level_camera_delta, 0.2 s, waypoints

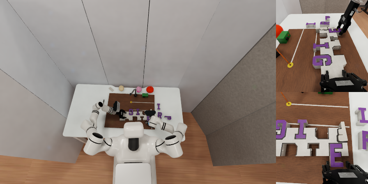R 131 1410 421, 0 96 27, 100 0 2, 53. L -113 1395 490, 66 75 2, 2 1 -100, 44. Camera 1452, 1 88 48, 100 -1 0

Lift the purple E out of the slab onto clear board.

R499507502500500500501 L495507498500499502499
